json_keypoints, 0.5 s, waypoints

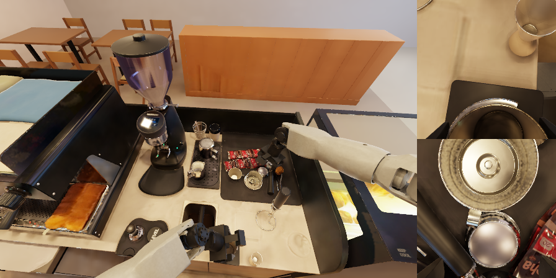R 627 -223 93, -14 18 -97, 79 61 1, 65. L 281 -17 82, 0 -60 -80, -100 -2 1, 61. Base. Camera 157 62 822, 67 0 -75, 0 -100 0
{"right": {"points": [643.2, -245.1, 210.1, 593.3, -249.4, 93.0, 660.8, -197.0, 93.4]}, "left": {"points": [280.9, 54.7, 178.2, 241.1, -17.9, 82.5, 321.6, -16.3, 81.7]}, "base": [0.0, 0.0, 0.000]}

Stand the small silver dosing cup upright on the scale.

{"right": {"points": [644.0, -244.9, 210.4, 592.9, -249.7, 93.7, 660.7, -196.8, 93.5]}, "left": {"points": [283.3, 53.2, 165.9, 247.9, -19.3, 70.1, 319.6, -17.9, 69.4]}, "base": [-0.1, 0.0, 0.001]}
